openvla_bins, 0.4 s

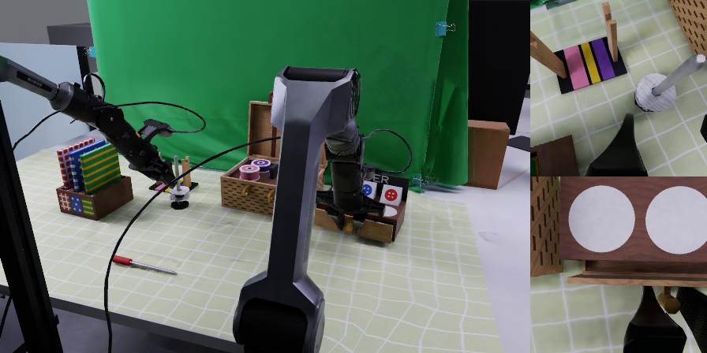R 182 105 909, 17 73 66, 89 18 -42, 27. L -244 4 1012, 37 58 72, 75 26 -61, 65. Camera 490, 0 -92 -39

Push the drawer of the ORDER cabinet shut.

130 126 135 128 128 128 69 128 128 128 128 128 128 167
